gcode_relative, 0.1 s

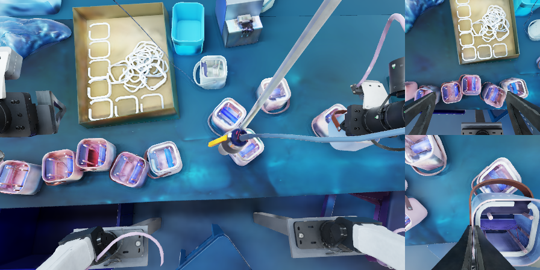R 270 -323 177, 22 0 -98, -10 -99 -3, 2. L 276 354 314, 48 1 -88, 0 -100 -1, 90. Camera 105 60 691, 29 -3 -96, -4 -100 2

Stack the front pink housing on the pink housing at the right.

T1 G91 G1 X2.1 Y-1.4 Z-0.2 A0.0 B0.0 C-0.3 S0.0
